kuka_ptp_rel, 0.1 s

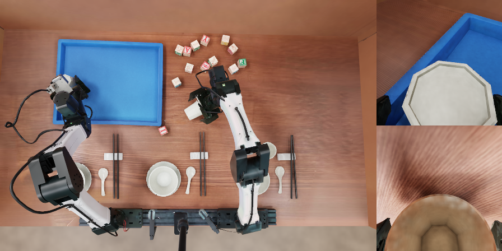R joints 13 143 119 -69 -29 70, 438 -62 26, -16 47 -87, -86 -50 -11, 91. L joints 18 132 68 36 -12 -5, 531 466 40, 76 48 -43, 53 -85 1, 84. Camera 296 -4 940, 8 -3 -100, 2 -100 3

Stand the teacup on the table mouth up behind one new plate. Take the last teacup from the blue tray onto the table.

R: PTP_REL {A1 -0.05, A2 -0.01, A3 -0.02, A4 0.00, A5 0.01, A6 -0.02}
L: GRIP(84.4)
